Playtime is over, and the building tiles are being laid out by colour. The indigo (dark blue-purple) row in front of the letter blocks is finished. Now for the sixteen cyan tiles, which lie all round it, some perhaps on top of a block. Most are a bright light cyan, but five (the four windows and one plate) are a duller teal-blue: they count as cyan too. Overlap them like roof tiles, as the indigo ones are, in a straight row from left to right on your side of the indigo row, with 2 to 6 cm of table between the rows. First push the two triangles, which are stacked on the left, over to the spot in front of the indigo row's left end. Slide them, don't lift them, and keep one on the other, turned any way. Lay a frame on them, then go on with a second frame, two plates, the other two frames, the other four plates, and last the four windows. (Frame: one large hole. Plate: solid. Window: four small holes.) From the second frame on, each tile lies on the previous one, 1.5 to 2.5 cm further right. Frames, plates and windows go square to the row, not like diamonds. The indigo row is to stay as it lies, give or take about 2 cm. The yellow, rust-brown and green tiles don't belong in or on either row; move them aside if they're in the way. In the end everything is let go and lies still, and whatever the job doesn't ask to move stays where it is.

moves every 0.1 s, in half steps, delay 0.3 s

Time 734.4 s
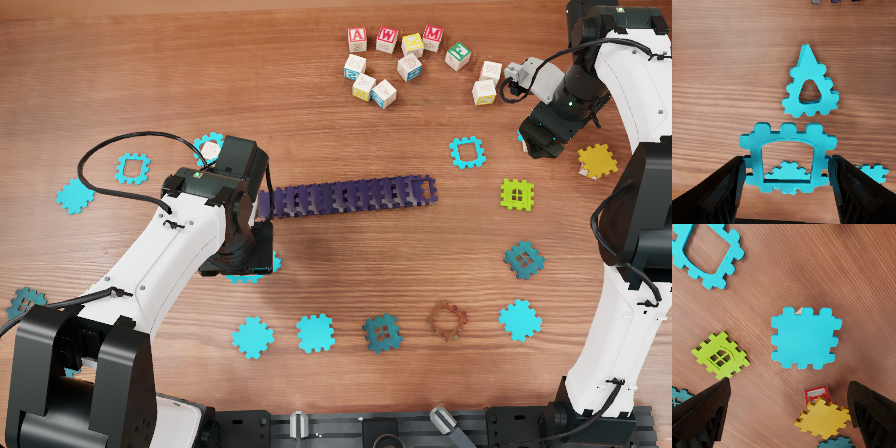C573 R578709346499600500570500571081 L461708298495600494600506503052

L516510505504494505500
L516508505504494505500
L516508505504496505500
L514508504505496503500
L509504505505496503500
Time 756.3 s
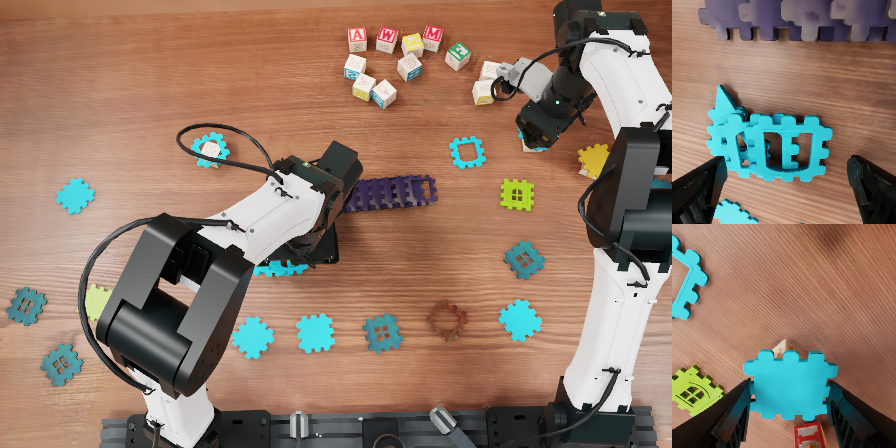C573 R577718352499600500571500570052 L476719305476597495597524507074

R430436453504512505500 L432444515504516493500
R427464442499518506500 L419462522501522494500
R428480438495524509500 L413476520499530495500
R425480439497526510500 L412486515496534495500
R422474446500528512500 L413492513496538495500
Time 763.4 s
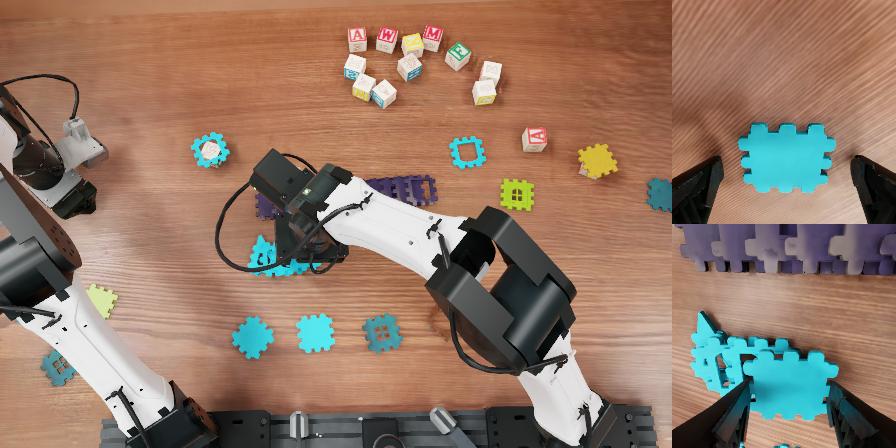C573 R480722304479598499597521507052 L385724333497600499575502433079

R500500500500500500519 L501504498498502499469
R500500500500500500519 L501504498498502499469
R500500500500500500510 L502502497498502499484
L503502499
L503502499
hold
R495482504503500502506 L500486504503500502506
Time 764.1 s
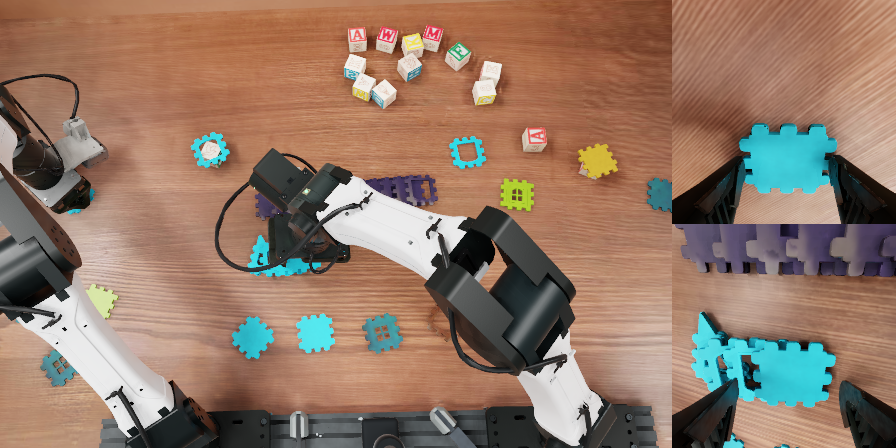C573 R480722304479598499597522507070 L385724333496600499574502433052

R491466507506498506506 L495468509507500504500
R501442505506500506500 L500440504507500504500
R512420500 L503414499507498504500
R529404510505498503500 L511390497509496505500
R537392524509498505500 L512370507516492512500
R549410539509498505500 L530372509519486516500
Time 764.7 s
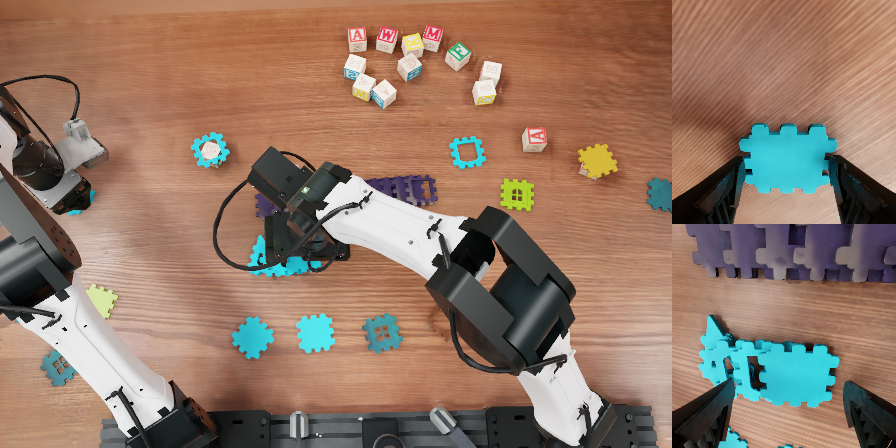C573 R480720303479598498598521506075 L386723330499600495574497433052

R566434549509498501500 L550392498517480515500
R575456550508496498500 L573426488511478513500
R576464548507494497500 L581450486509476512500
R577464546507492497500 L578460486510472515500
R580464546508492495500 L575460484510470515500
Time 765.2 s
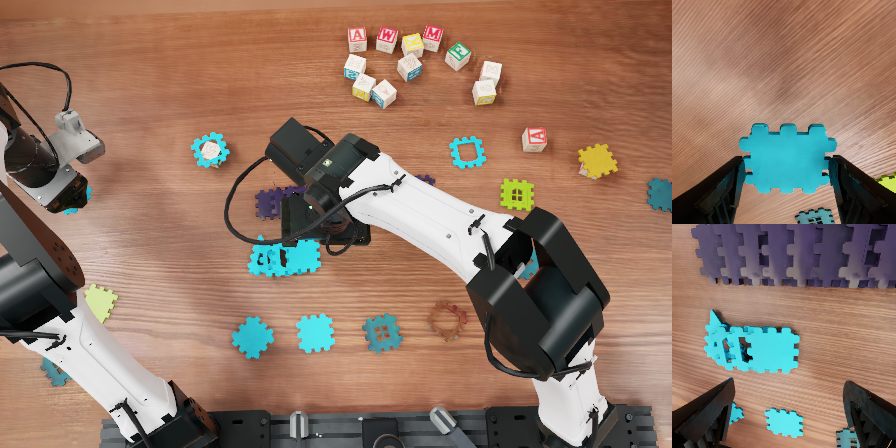C573 R488710308480598499598520505075 L392709327497600498577501437052

R578464549509492496500 L573456483511468516500
R578462549510492495500 L572458485514468515500
R578462549510492495500 L572460485514468515500
R578466549509492493500 L572462485512466514500
R581468548509492493500 L572464485512466514500
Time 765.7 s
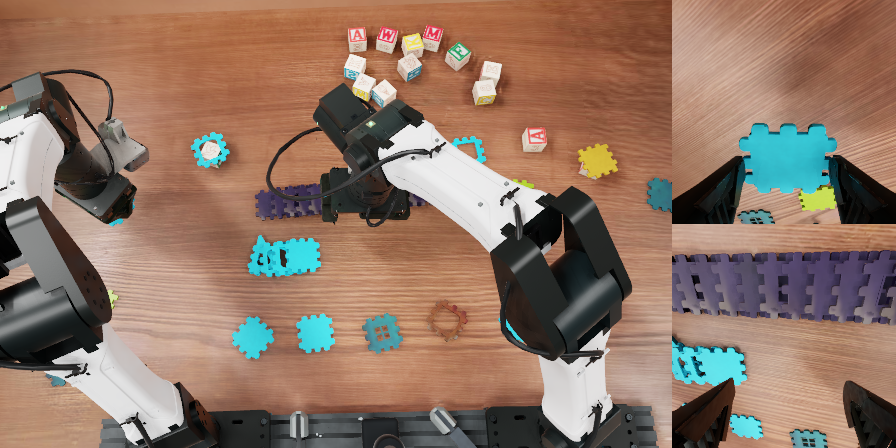C573 R504710318486599497599515505075 L412708321493600497585504448052

R581472548507492492500 L574466486512466514500
R583480545505492491500 L574466486514466515500
R581486544504492489500 L572466485515466514500
R582494542503492488505 L570468484515464514500
R583500540501492487505 L570468484515464514500
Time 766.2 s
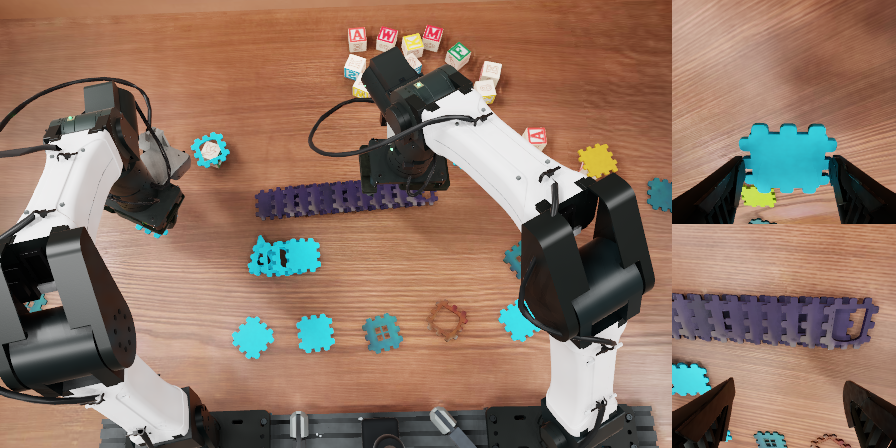C573 R519706328489599500599511506075 L429707316489599494591508460052

R586504540498492487500 L573470483515464514500
R587504538498492487500 L572472480515464514500
R586508540498492487500 L572472480516464512500
R585514537498492487500 L571472479516464512500
R580524534499492490500 L571472482516464512500
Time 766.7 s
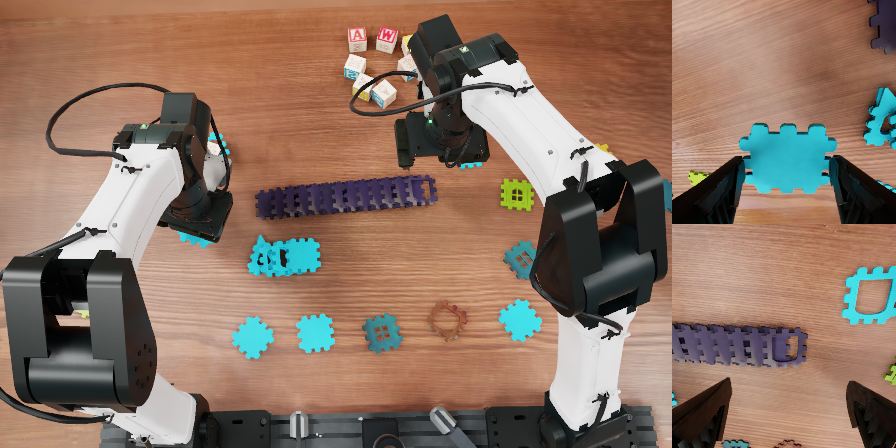C573 R534706337494600501600506506079 L446707311484598494595514474052

R580532529498494492500 L571474482517464510500
R556524515497494493500 L572480485517464510500
R534512509498494496500 L574486486517464510500
R516500505499494497500 L569496490515468509500
R511496502 L559502498515472507500
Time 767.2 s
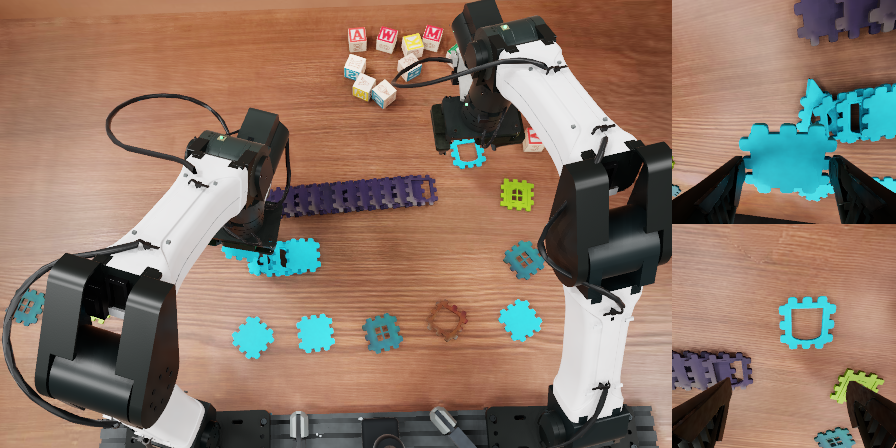C573 R548711344499600499600501507079 L462706305479597492597520488052

R510498499 L549498504516476505500
R509500496 L534490513517482503500
R509500496 L532490517516486500500
R508500498 L531492519516490500500
R505500499 L532492517516492500500
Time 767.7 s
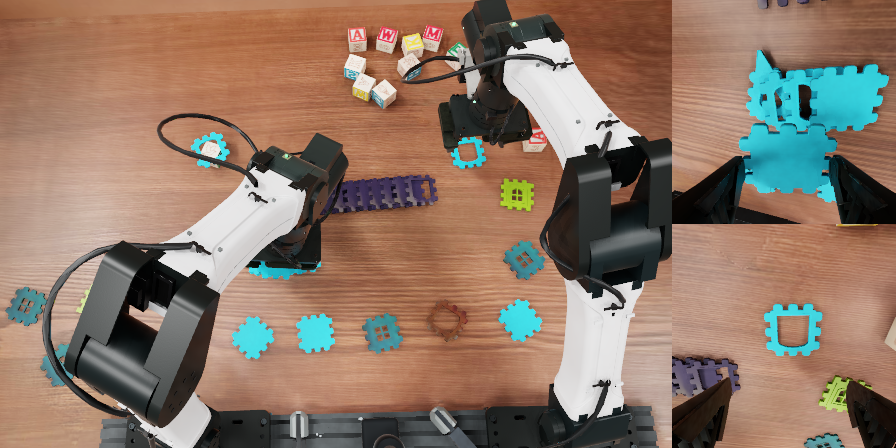C573 R549711345499600500600501509079 L473710299475596489597525500052

R505500499 L531492519515494498500
R504500498 L528490519515494498500
L527490516513496498500
L528492515513496498500
L529492517514496497500
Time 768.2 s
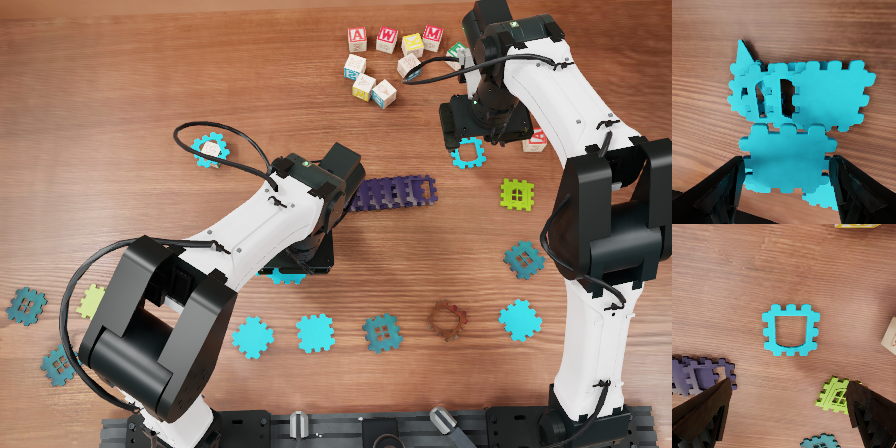C573 R549711345500600500599500510079 L476712298474596489596526504052

L524488519514496497500
L520484517514496497500
L517484517511498497500
L517484517511498497500
L516484519511498497500
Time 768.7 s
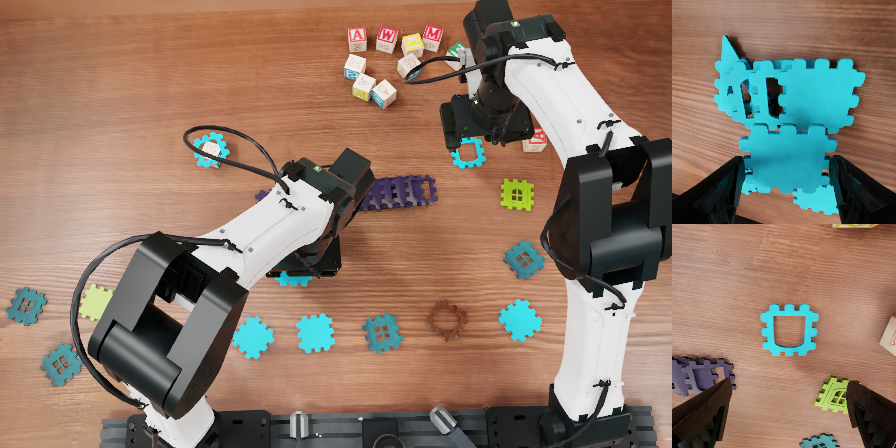C573 R550711345500600500600500510079 L478713298474596489596527505052

L516482519514498497500
L513482517511500497500
L508484514508500498500
L504486512507500500500
L500490507507500500500
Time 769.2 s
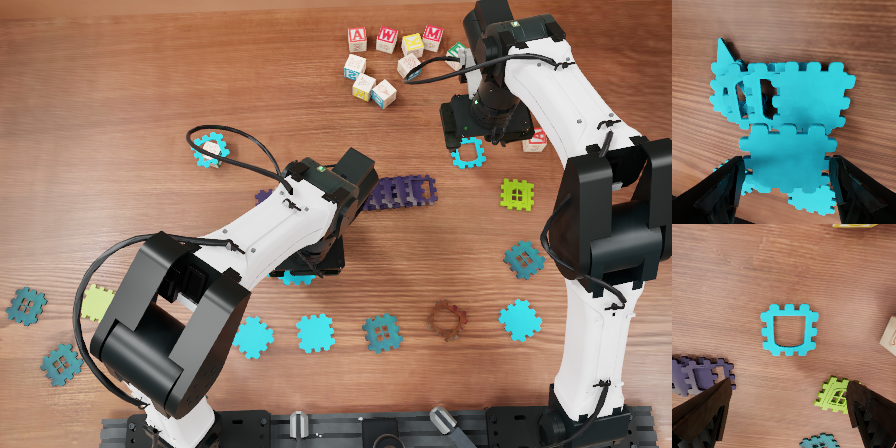C573 R550711345500600500600500510079 L479713298475596491596526506052

L498492503
L499494502
L497498498
L497502498
L498502496
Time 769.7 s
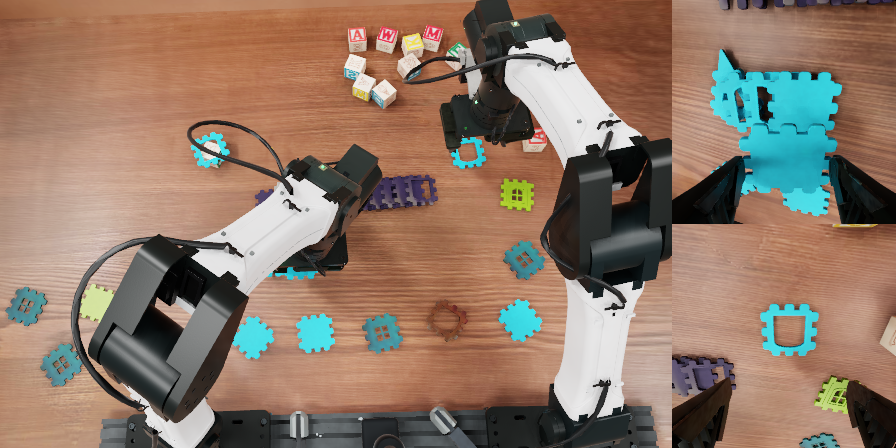C573 R550711345500600500600500510079 L480711300476597494597525507052

L498502496
L498502496
L498502496
L498502496
L498502496
L498502496
L498502496
L498502496
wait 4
R500524507502498501500 L512514512
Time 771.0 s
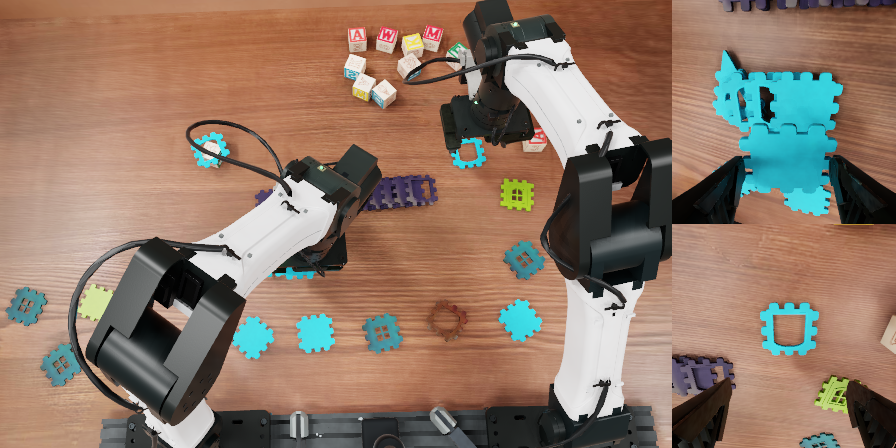C573 R550711345500600500600500510079 L480711300475597495597525507052

R500544512 L523524521
R501556514 L528530526
R499560513498496499500 L530534527
R500560507496496500500 L527530528
R500554504496496500500 L525526524
R500544507 L520524521
R499534506 L517520517
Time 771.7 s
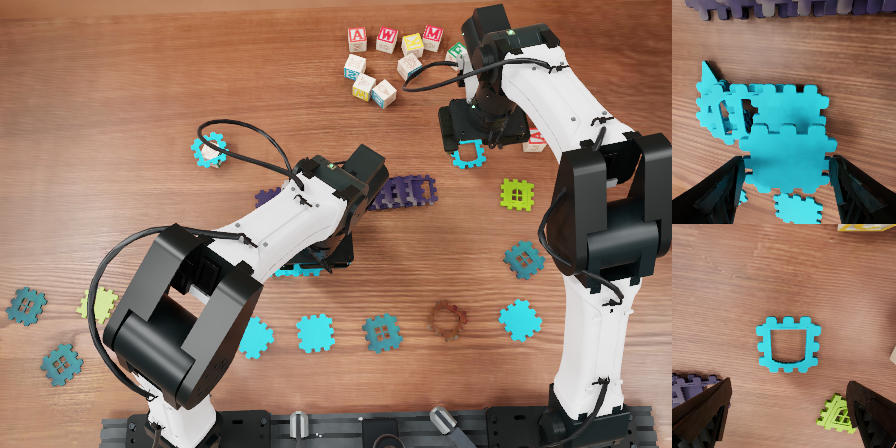C573 R550718346500600501599500510079 L483716303475597495597525506052

R500534504 L516516516
R499534506 L514516515
R499538506 L514516515
R501534503 L513516513
R499532502 L512514512
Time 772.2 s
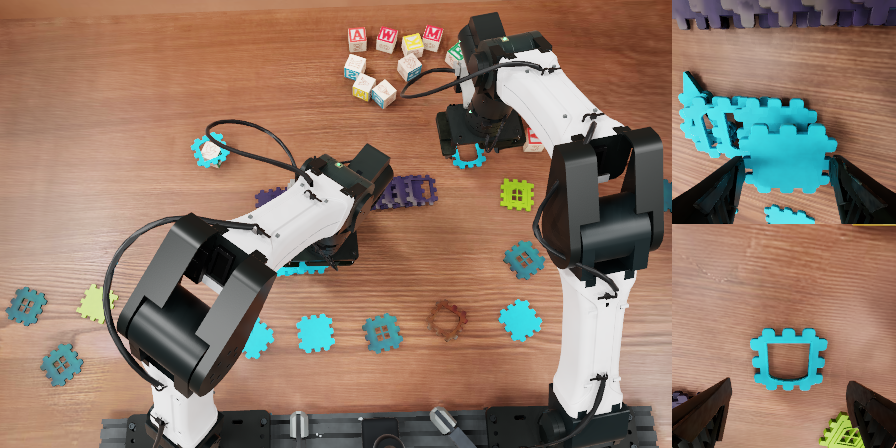C573 R550721347500600501599500510079 L484718304475597495597525506052

R500530504 L512512512
R500528504 L512510512
R499526502 L512510512
R499522502 L512510512
R499522502 L508508507
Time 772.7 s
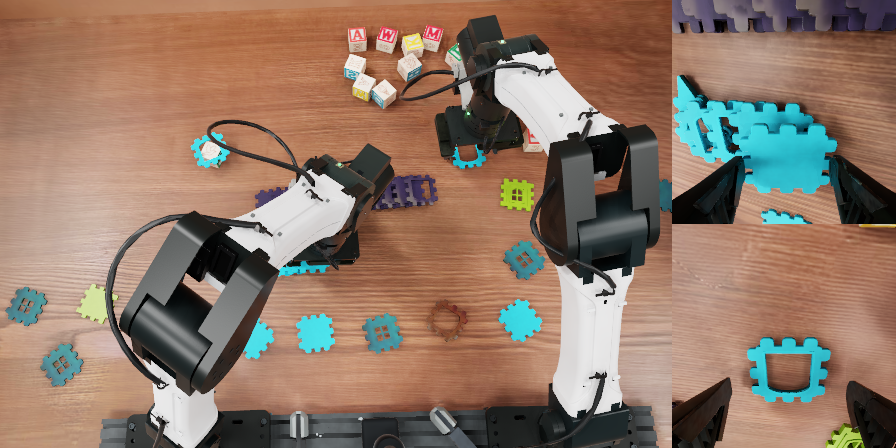C573 R550723348500600501599500510079 L484719304475597495597525506052

R499522502 L507504504
R499520502 L505502503
R500518500
R500510500
R499504502
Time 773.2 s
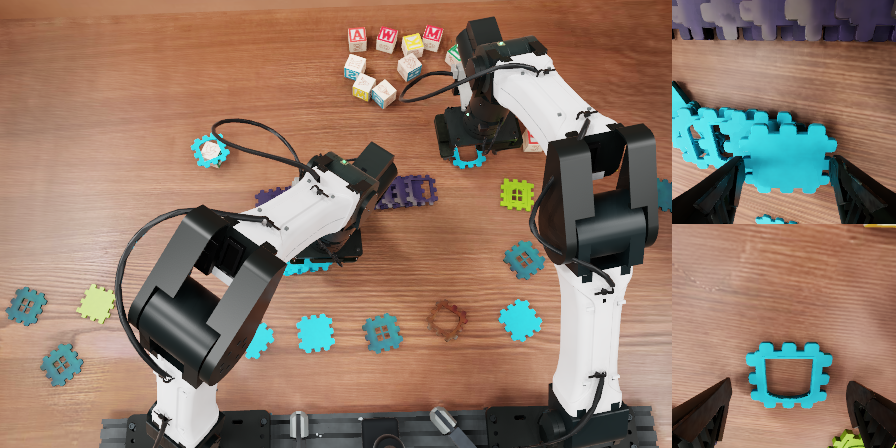C573 R550725348500600500599500511079 L486720305475597495596525507052

hold
hold
R501502503500498500469 L500500500498500499517
R501502503500498500469 L500500500498500499517
R500502500500500500484 L500500500498500499511
hold
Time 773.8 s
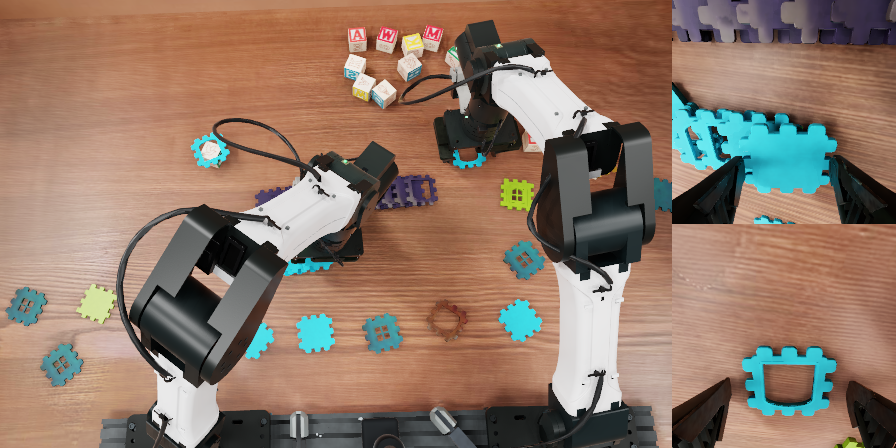C573 R550726348500600500599500512064 L486720306475597495596525507059

hold
hold
R500484504504500500507 L503482507505500496506
R498468511509500501500 L507466511511500493506
R500442504508500502500 L501440505510502492500
R498414499508500502500 L495414501509504493500
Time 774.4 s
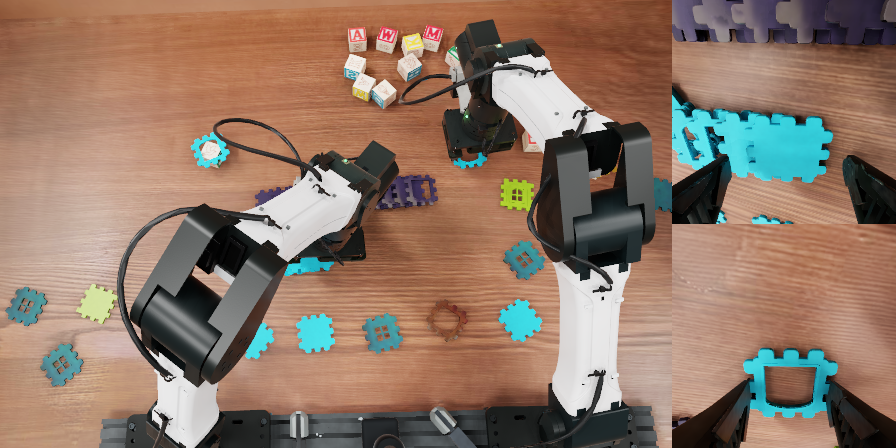C573 R550726348500600500599500512052 L486720306476597494597525507072

R491392492510502503500 L479406511507516492500
R483370494515502507500 L470412526506530490500
R463372492518502509500 L453436539502540489500
R447388480516502512500 L444456546501550491500
R428418464512504512500 L444470550498556492500
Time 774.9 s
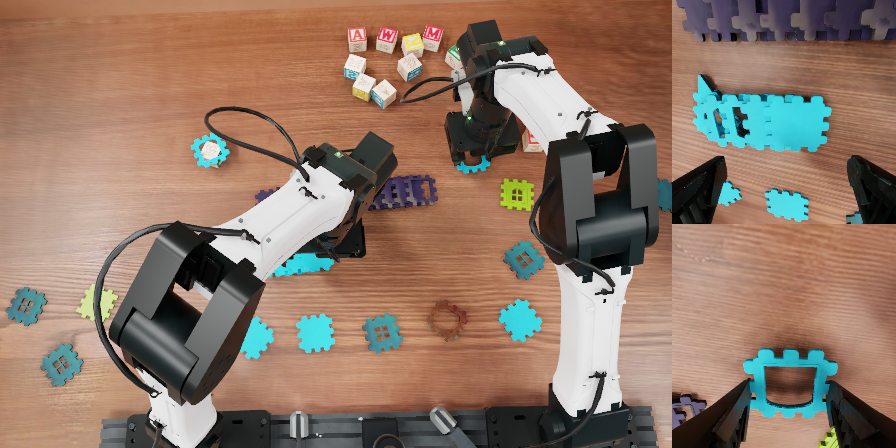C573 R550722344501600496599500512052 L485710306478597496597522504075

R420442447506504513500 L445476549498560492500
R418456442503506514500 L448478555499562490500
R422460444503508514500 L448482555499564490500
R420456450506508513500 L448484555496564491500
R420454450508508514500 L449490554495564492500
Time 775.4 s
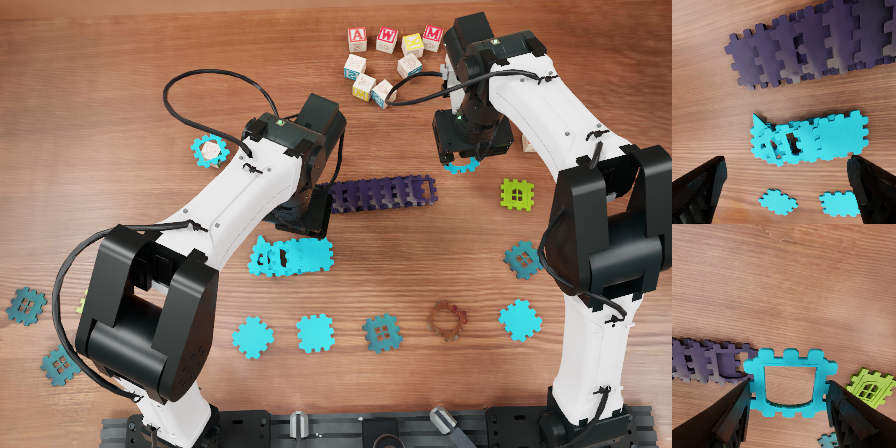C573 R540712336497600498599504513052 L473705316482598499595517475075

R420454450508508514500 L449498551492564493500
R422456446507508516500 L449502546492564493500
R422456446505510515500 L449500546492564493500
R422458446505510515500 L449498546492564493500
R422460446505510515500 L449500546493564491505
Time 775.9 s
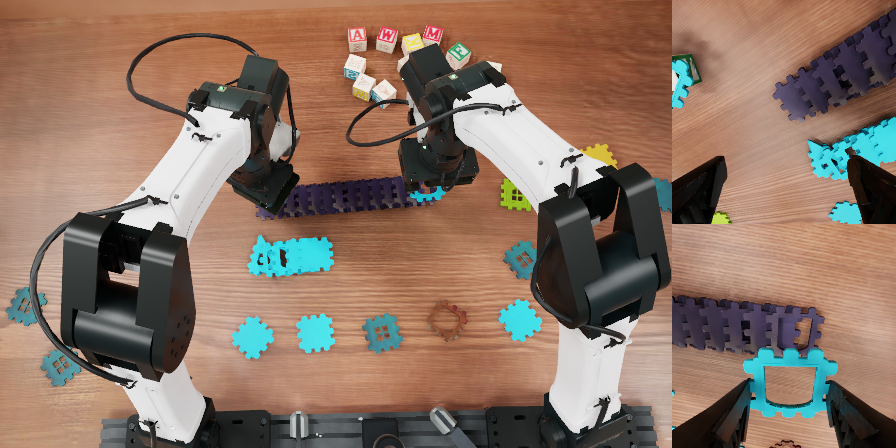C573 R527711327492600497599508512052 L463703327487599503584513447075

R424460445505508515500 L449502546492564490505
R424466445502508515500 L447508545492562490500
R425470446504510516500 L448512548493562491500
R433478448502510515500 L451520543495552492500
R443480452502510513500 L458524535497540493500
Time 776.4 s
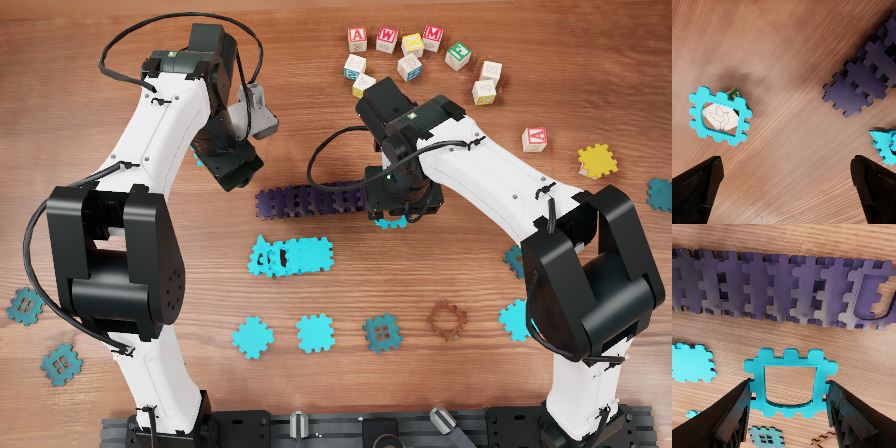C573 R512711315487599497598513511052 L451704339492600502558506419079

R451480461503508511500 L466524526497528493500
R465474477504508509500 L478514513497520493500
R472474481504506509500 L491506504499512495500
R474476485504506509500 L498500499500508496500
R475480480504504509500
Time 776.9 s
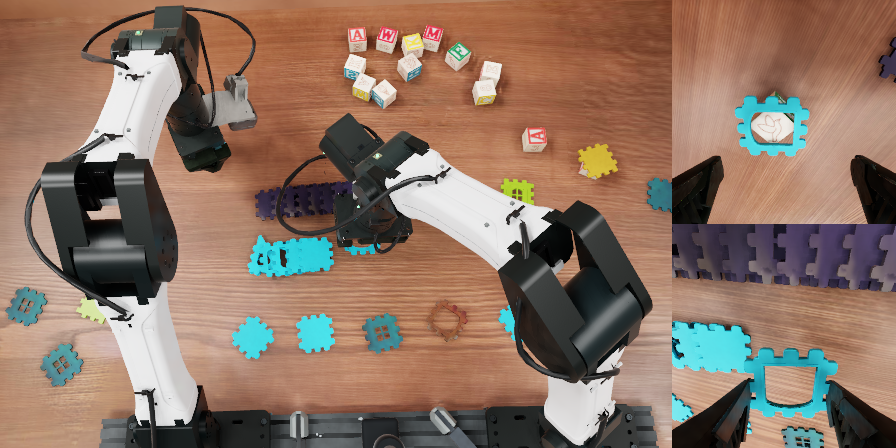C573 R502715307483599496598517509052 L442709346494600501539503408079

R475480480505502508500
R476478481503502507500 L500498496
R477478484505502508500 L498498496
R476480486505504508500 L497498498
R479480485503504507500
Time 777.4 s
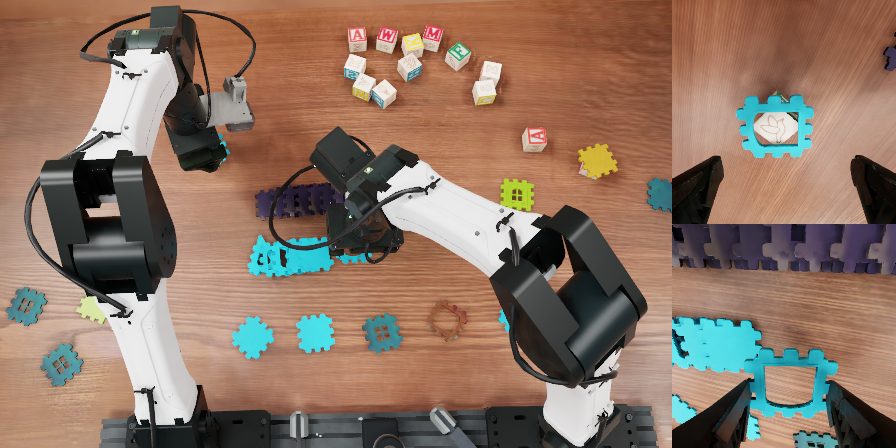C573 R500716305482598497598518508052 L442709346495600501536502407079

R482478487503504507500
R486476492503502507500
R488476493502502504500
R488474493504502505500
R490474494503502507500
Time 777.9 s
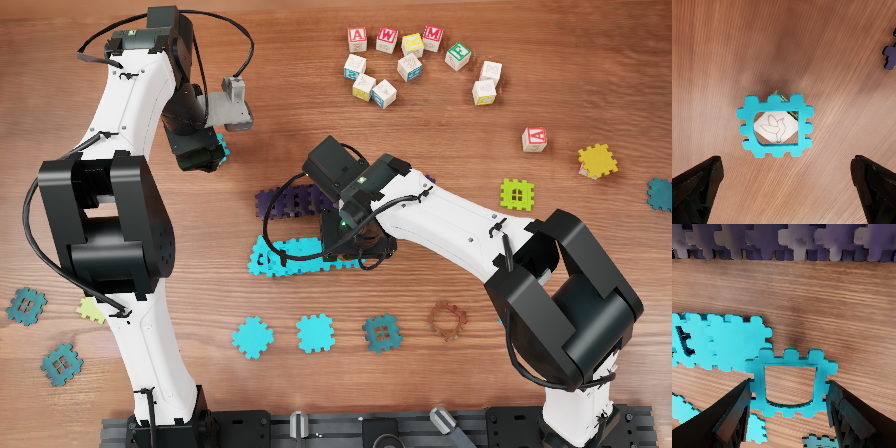C573 R497717303481598497598519507052 L442709346497600501536502407079

R490474494504502505500
R490474497504502505500
R491476499
R496484500
R500492500
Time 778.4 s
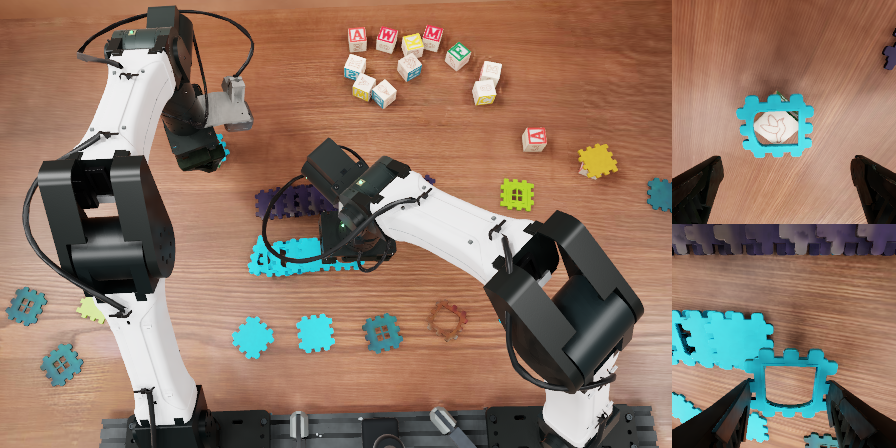C573 R496716302480598498598520507052 L442709346497600501536502407079

hold
hold
hold
R488512504 L502510504500496500500
R480522507 L505520508500494500500
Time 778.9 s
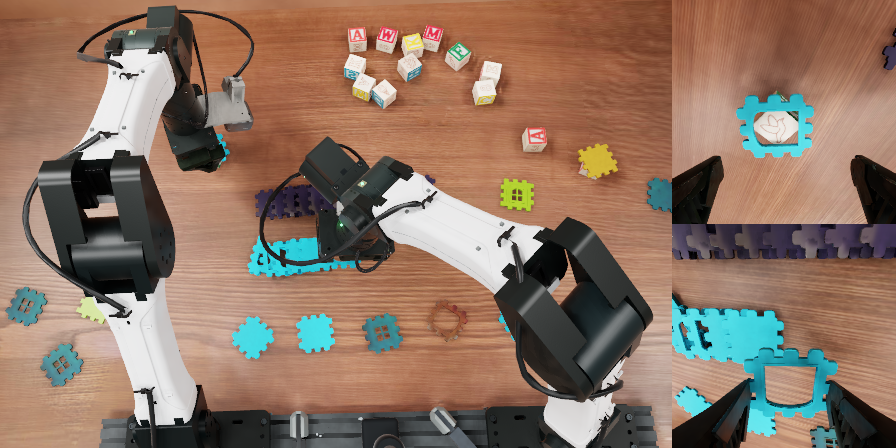C573 R496714303479598499597521507052 L442709346497600501536502407079

R473530510 L507526509497492501500
R477530512 L508526507497492501500
R480536514 L508532507496494500500
R481532516 L507532509
R480532518 L508534510
R479532515 L507530511
R482530515 L507526511500496500500
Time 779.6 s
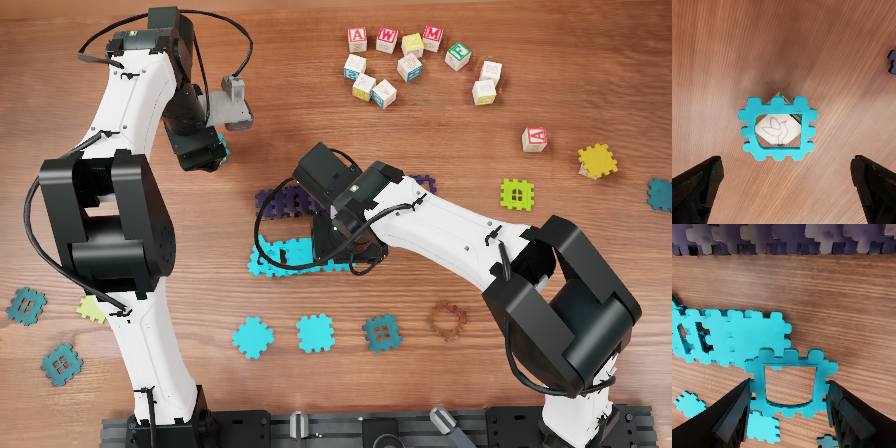C573 R493717302479598499597521507052 L442710347497600500538502408079

R483530513 L508528510
R486530512 L509530508
R488526512 L508532502
R491524511 L507534500493498500500
R491522511 L508532498493500500500
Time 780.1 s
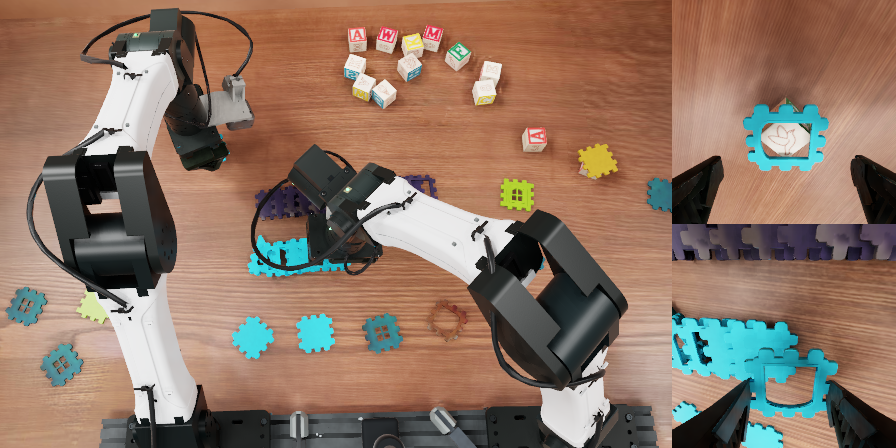C573 R492720303478598499597522507052 L442712349496600502539503408079

R491522511 L509528501
R491522511 L508522502
R491520511 L508520502
R496516507 L508520502
R496506507 L505514503
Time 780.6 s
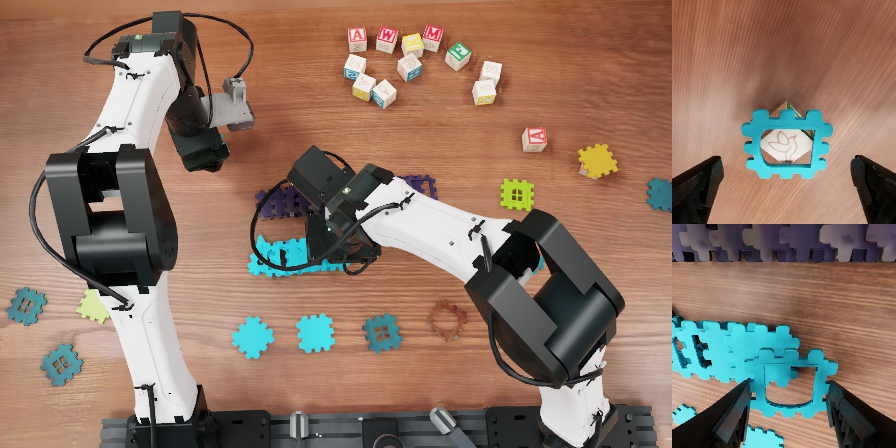C573 R491720303478598499597522507052 L442714348496600501540502408079

R495500504 L501504505
R498500503 L503498507
L501496505
hold
hold
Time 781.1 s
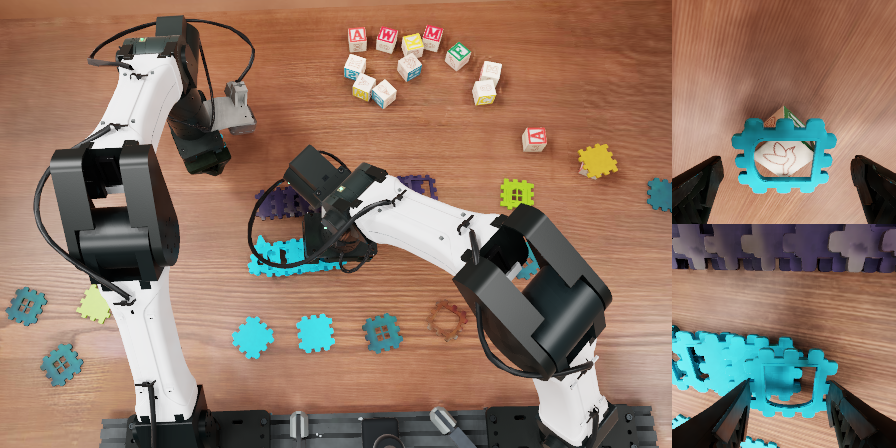C573 R490723304479598499597521507052 L442716348497600499540500409079

hold
hold
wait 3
R500500500498500499519 L500500500500500500469
R500500500500500500519 L500500500500500500469
R500500500500500500510 L500500500500500500484
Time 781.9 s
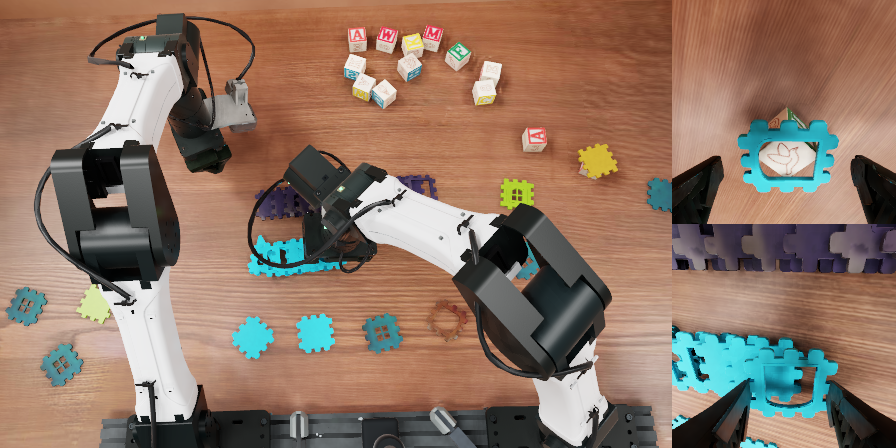C573 R490723304479598499597521507052 L442716349497600499540501408079

hold
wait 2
R496482502502500504506 L500484504504500500506
R493464508505500508506 L499466509509500501500
R501438503506498506500 L507444497509498501500
R508412498506498506500 L514422485509496501500
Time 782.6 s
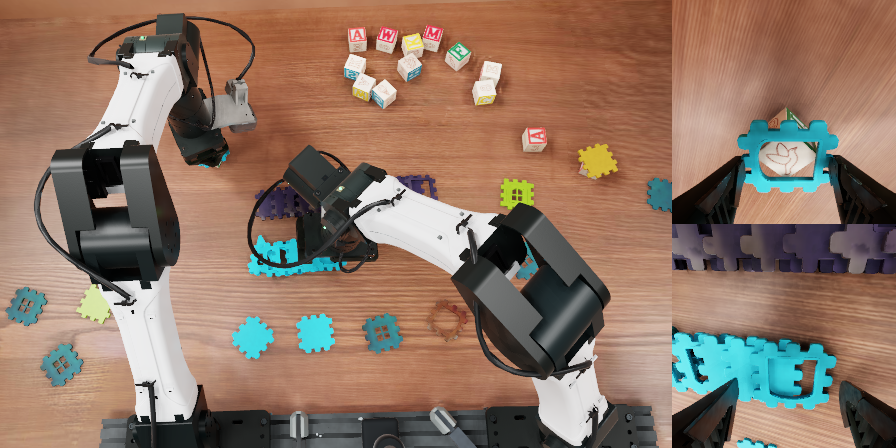C573 R490723304479598499597521507072 L442716349497600499540501408052

R522396495509496508500 L529414471512486503500
R529394494511492509500 L542418457513476505500
R550420483510486503500 L551444442510462506500
R570452472507484497500 L552472436508452507500
R587478464504482493500 L550486432505446508500
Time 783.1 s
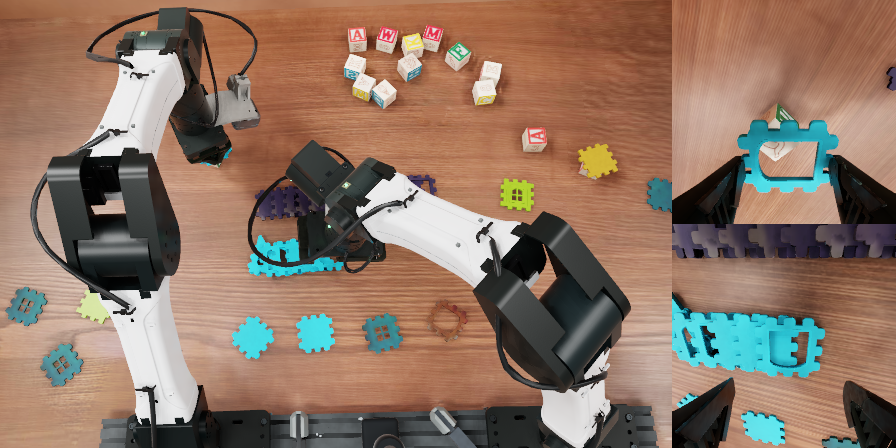C573 R492712302478598499597522508075 L446707346495600502544504410052

R591490461503480490500 L547486430504442509500
R593490462505478491500 L546482434508440510500
R592490464505478491500 L544480438510438511500
R593490462505478491500 L544480438511436509500
R590492463505476491500 L543484437511436509500
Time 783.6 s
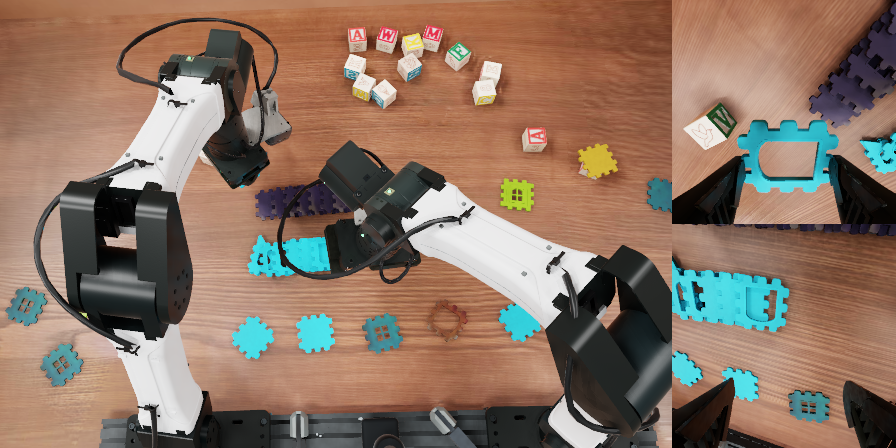C573 R506707296481598499597519517075 L459706333490599501566507425052

R591494461506476490500 L543486437509436508500
R591496461506476490500 L543486437510436511500
R592498460506476490500 L542486434510436511500
R591498461504476489500 L540488433510436511500
R592500460503476490500 L537494434510436511500
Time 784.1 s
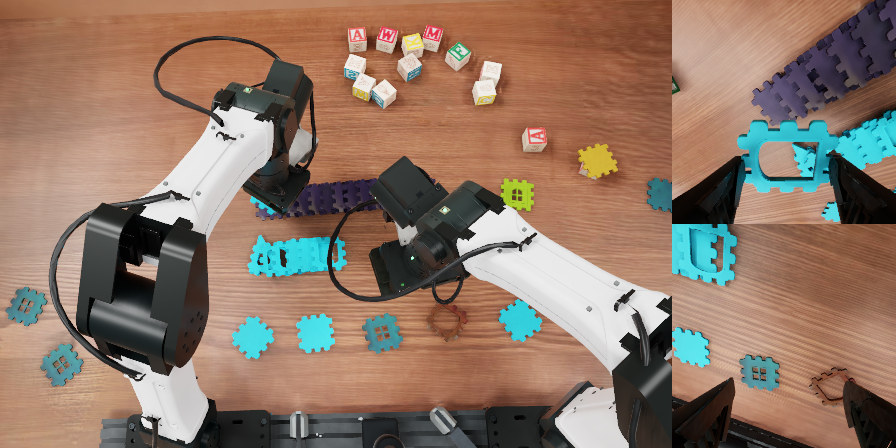C573 R521706290485599499595515528075 L471705323484599500585513448052

R591500461503476490500 L536500436510436511500
R590502458503476490505 L534510436508438510500
R588502457504474489505 L533518438508438510500
R588506457503474488500 L528532438507448509500
R588508457503474488500 L528544438505458508500
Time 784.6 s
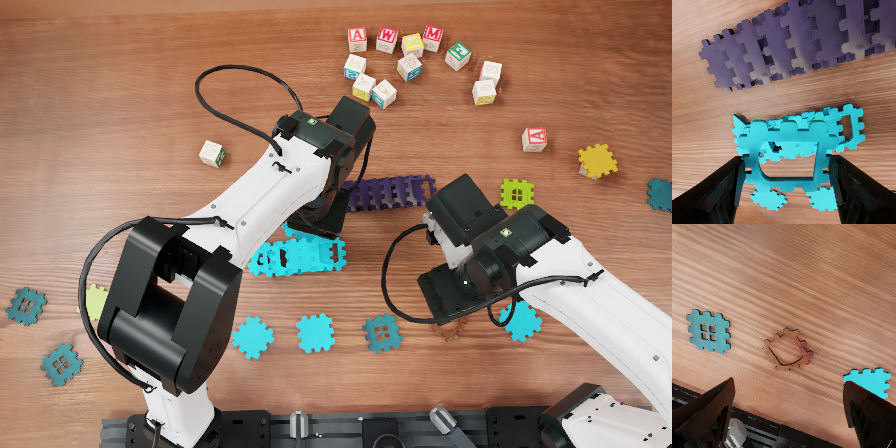C573 R538705283490600499592509538076 L483706312479598497596520479052

R562508467501478491500 L512538453500472507500
R556512468501480494500 L496524472499482506500
R554516469500482493500 L487514483498488503500
R556520466500484493500 L483510485498492503500
R538514472499486495500 L482510487498496503500
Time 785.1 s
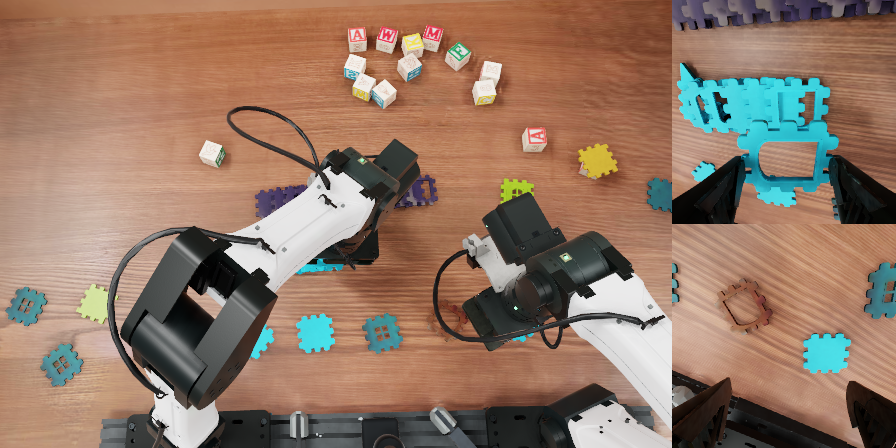C573 R553705277496600501588503548079 L492710302477597496597524503052

R533516473499488495500 L483510485
R530518474498490496500 L489504491
R532520475498492496500 L495500497
R528518477498494496500 L497496501
R523518477497494498500 L497496501
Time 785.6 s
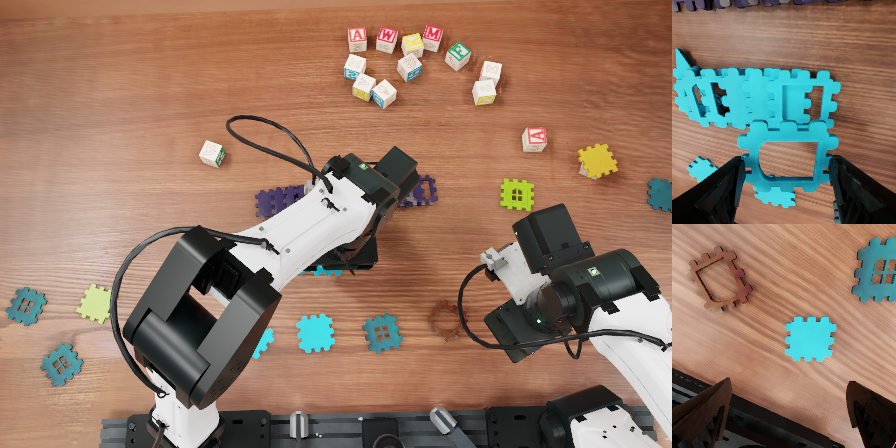C573 R559707274498600502585501552079 L490712300475597494597525506052

R522518478497494498500 L499494502
R521518480497494498500 L500494504
R519516481499494497500 L500494504
R515512483 L500494504
R510510487 L501494503
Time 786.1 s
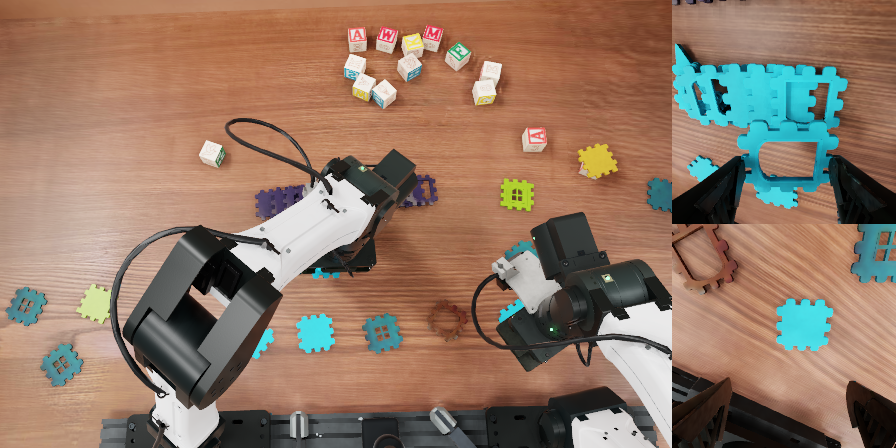C573 R564709271499600500584501554079 L490713300475597493596526506052

R507510488
R507510488
R507510488
R507508488
R505506491
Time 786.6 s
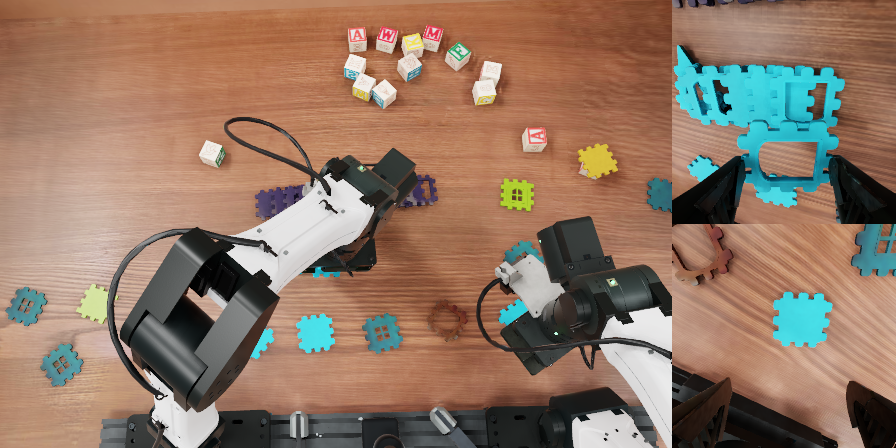C573 R565710271499600501584500555079 L490712300475597494597525506052

R503504495
R502502497
hold
hold
hold
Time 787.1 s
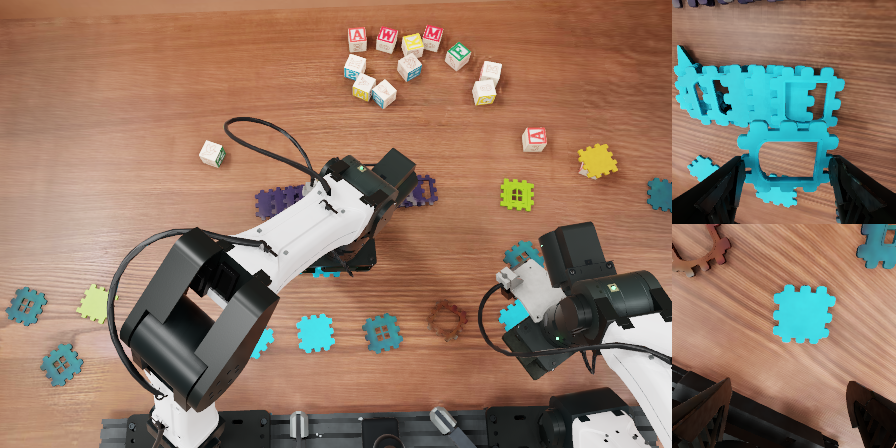C573 R566711269500600500583500556079 L490712300475597494597525506052

R498528508499504502500 L512514514
R495550516499506502500 L525526524
R496554507496508500500 L530530527
R497544505493506500500 L527536525
R495534513496506500500 L522534518
R493530515496506500500 L521532515
